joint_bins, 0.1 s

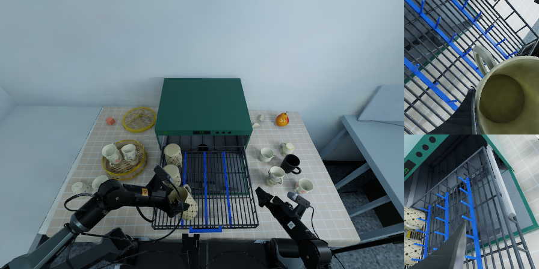R joints 0 12 -23 24 46 19, 157 -241 219, 85 27 -46, -9 -77 -63, 100. L joints -41 49 -52 -29 59 6, 116 83 273, 17 -70 -69, -69 -59 42, 76. Camera -97 12 897, 62 0 -78, 2 -100 2

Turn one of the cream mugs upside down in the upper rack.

132 138 119 148 133 139 255 127 130 129 118 117 106 169
